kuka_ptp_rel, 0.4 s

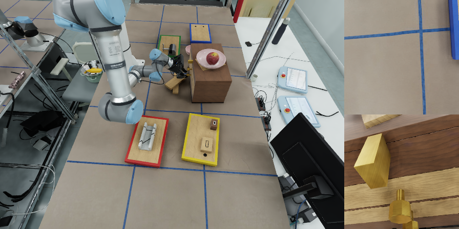R joints 19 -69 100 -53 64 75, 475 -126 100, 68 23 -69, 7 -97 -25, 42. L joints -89 -87 -100 -81 -130 5, 458 829 232, -5 10 -99, -7 -99 -10, 88. Camera 415 -1131 1006, -2 57 -82, 100 5 1

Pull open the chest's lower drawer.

R: PTP_REL {A1 0.24, A2 0.48, A3 -0.95, A4 0.52, A5 0.22, A6 -0.10}
R: GRIP(41.9)
